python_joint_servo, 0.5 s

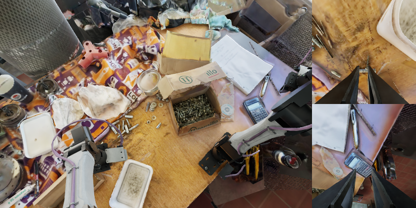R joints -94 108 93 -72 -1 -22, -21 -593 142, 2 -4 -100, -95 -31 0, 33. L joints -15 112 73 -56 5 105, 309 130 38, -11 -6 -99, -86 50 7, 18. Camera 146 3 794, 25 -24 -94, -69 -72 0
right.servo_j([-1.637, 1.887, 1.616, -1.260, -0.019, -0.377])
right.gripper.move(0.033)
left.servo_j([-0.265, 1.949, 1.270, -0.982, 0.089, 1.831])
left.gripper.move(0.018)

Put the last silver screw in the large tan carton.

right.gripper.move(0.034)
left.servo_j([-0.267, 1.949, 1.257, -0.991, 0.110, 1.832])
